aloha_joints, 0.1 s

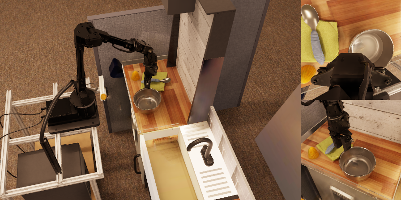R joints 14 7 29 -9 60 34, 268 39 75, -7 -21 -98, -23 -95 22, 28. Camera 78 -825 1038, 15 62 -77, 97 -23 0
[0.251, 0.129, 0.507, -0.163, 1.048, 0.589, 0.58]

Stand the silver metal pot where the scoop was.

[0.251, 0.129, 0.507, -0.167, 1.047, 0.591, 0.57]
